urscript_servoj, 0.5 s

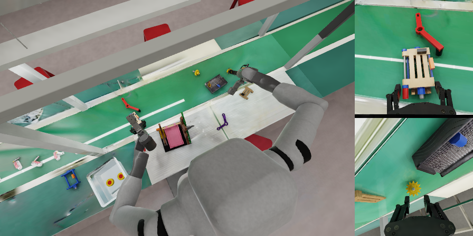R joints 44 65 -69 -71 -58 -12 29, 512 -528 62, 56 -20 -81, 61 76 24, 30. L joints -12 35 43 -100 -72 21 58, 468 213 35, 69 13 -72, 18 -98 0, 72. Camera 129 95 1014, 26 -13 -96, -45 -89 0
servoj([0.7623, 1.1343, -1.2105, -1.2347, -1.0188, -0.2077, 0.5020]) # right
rq_move(148) # right
servoj([-0.2008, 0.6176, 0.7557, -1.7493, -1.2494, 0.3733, 1.0105]) # left
rq_move(1) # left

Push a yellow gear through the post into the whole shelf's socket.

rq_move(147) # right
servoj([-0.2078, 0.5846, 0.7409, -1.6869, -1.2121, 0.3774, 0.9643]) # left
rq_move(143) # left
